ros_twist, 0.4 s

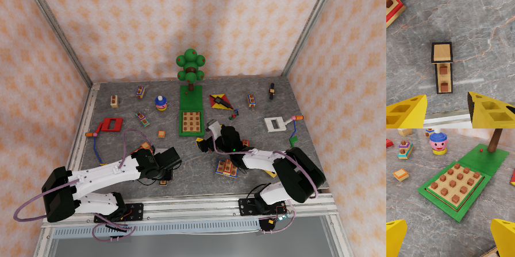R 313 -88 94, 71 53 -46, 59 -80 0, 93. L 136 115 96, 27 -6 -96, -9 -100 3, 44. Camera -175 4 956, 52 -3 -85, -5 -100 0

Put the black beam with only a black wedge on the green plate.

right_twist: {linear: {x: 0.000, y: 0.000, z: 0.000}, angular: {x: 0.00, y: 0.00, z: 0.00}}
right_gripper: {position: 0.093}
left_twist: {linear: {x: 0.002, y: 0.004, z: -0.027}, angular: {x: 0.03, y: 0.00, z: 0.01}}
left_gripper: {position: 0.043}
